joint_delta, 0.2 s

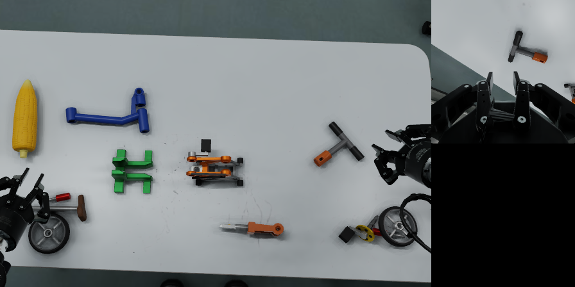R joints 36 -55 42 76 39 -25 -34, 449 -368 135, 55 27 -79, -68 69 -25, 37. L joints 8 57 -52 -104 -46 3 -17, 378 354 99, 84 -11 -53, 32 88 34, 28. Camera 158 -27 1044, 30 0 -95, 1 -100 0

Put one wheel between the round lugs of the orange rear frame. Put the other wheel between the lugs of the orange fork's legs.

R507475469507562462509498 L564516489466449470467495
